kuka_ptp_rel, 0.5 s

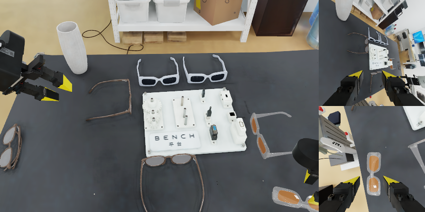R joints 48 2 -40 151 -45 30 -28, 363 -335 76, -16 9 -98, 95 -25 -18, 52. L joints 38 4 -33 134 4 54 2, 518 249 263, 25 -61 -75, 0 -78 63, 43. Camera 110 35 685, 65 -1 -76, -1 -100 0

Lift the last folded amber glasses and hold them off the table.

R: PTP_REL {A1 -2.05, A2 -3.09, A3 -1.56, A4 1.03, A5 -1.90, A6 4.89, A7 0.33}
R: GRIP(52.5)
L: GRIP(43.8)
